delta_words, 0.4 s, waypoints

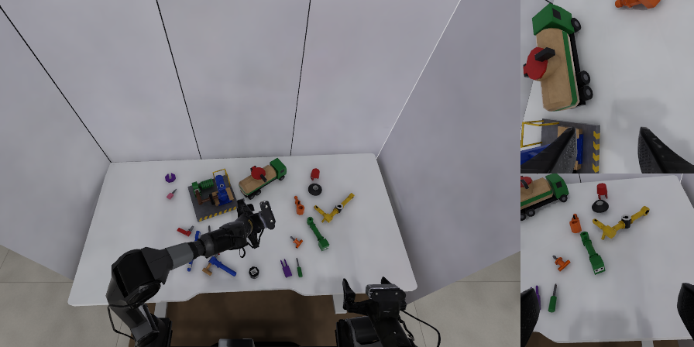R 276 824 199, -7 52 85, 100 6 5, 100. L -29 899 436, 18 76 63, 32 56 -77, 44. Camera 1071, 0 83 56, 100 1 0

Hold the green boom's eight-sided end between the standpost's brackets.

R right 0 L right 80 down 21 near 24 tipaway 8 cw 27 tipleft 9 open 1
